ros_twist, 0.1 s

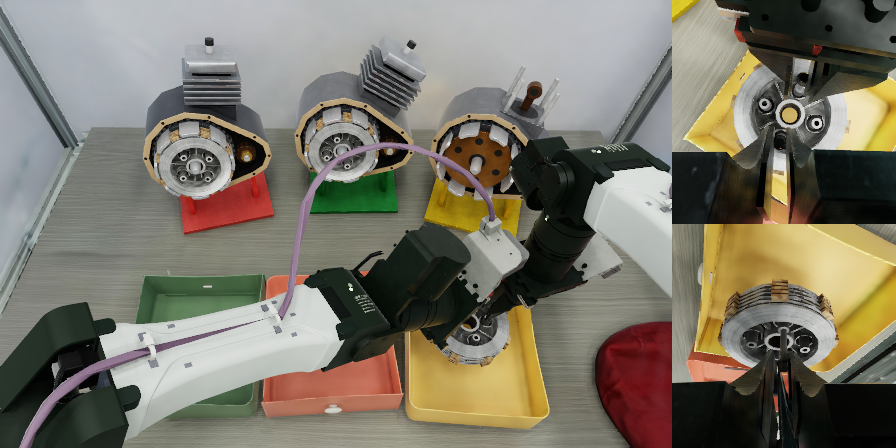R 305 -213 129, -1 1 -100, -94 -34 0, 9. L 298 -163 134, 41 -71 -57, -87 -50 0, 9. Camera 4 0 709, 60 1 -80, 2 -100 0

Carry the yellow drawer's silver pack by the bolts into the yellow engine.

right_twist: {linear: {x: 0.005, y: 0.003, z: 0.104}, angular: {x: -0.03, y: -0.60, z: -0.20}}
right_gripper: {position: 0.000}
left_twist: {linear: {x: 0.016, y: 0.009, z: 0.102}, angular: {x: -0.02, y: -0.61, z: -0.21}}
left_gripper: {position: 0.000}
